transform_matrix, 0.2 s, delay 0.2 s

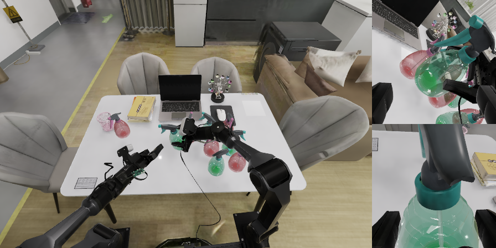R 377 18 216, 31 81 -49, 95 -26 19, 68. L 290 120 239, 82 -52 -26, -22 -69 69, 81. Camera -115 0 864, 66 -3 -75, -5 -100 0
right matrix: -0.026 0.949 0.315 0.377 0.522 -0.255 0.814 0.018 0.852 0.186 -0.489 0.216; gripper: 0.068
left matrix: 0.531 -0.224 0.817 0.290 0.503 -0.693 -0.517 0.120 0.682 0.685 -0.255 0.239; gripper: 0.081

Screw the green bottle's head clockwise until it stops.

right matrix: -0.072 0.945 0.318 0.366 0.596 -0.215 0.774 0.020 0.800 0.245 -0.548 0.194; gripper: 0.050
left matrix: 0.595 0.099 0.797 0.287 0.680 -0.591 -0.434 0.127 0.428 0.800 -0.420 0.236; gripper: 0.072
